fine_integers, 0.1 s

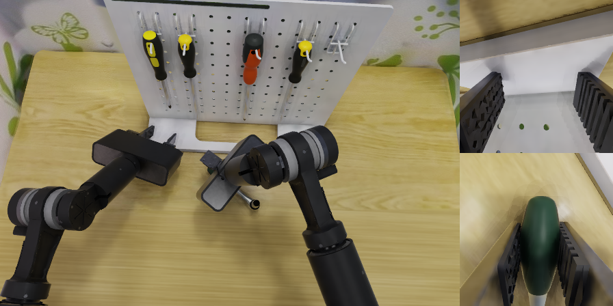R 548 -99 19, 18 22 -96, 77 -64 0, 22. L 637 26 26, 65 -25 -72, 36 93 0, 46. Camera 399 -104 669, 29 -3 -96, -3 -100 2
54766,-9917,1930,-27121,-12685,-3968,2224,63695,2581,2640,4328,23432,-1717,4649

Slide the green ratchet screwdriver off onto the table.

54753,-9914,1939,-27078,-12780,-3983,4262,63430,2719,2175,4390,23501,-1695,4608
